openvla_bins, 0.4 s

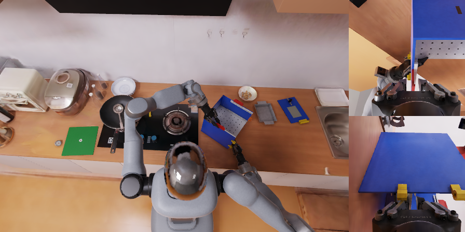R 390 149 1260, -25 -85 46, -2 -47 -88, 15. L 278 62 1163, 61 74 30, 64 -68 37, 23. Camera 1257, -2 -49 -87

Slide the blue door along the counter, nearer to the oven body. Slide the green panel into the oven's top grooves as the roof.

128 128 128 128 128 128 38 112 112 121 128 128 128 61
